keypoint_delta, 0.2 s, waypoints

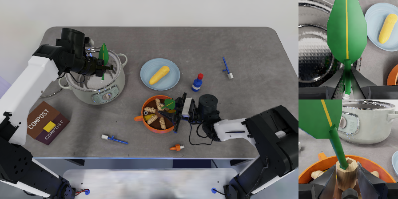R 47 644 305, -93 23 30, 31 0 95, 27. L -179 544 421, 30 83 47, 95 -20 -25, 8. Camera 739, 0 88 47, 100 0 0

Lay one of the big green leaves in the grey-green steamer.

R500500500508498523490498472 L480498522467520481480514475
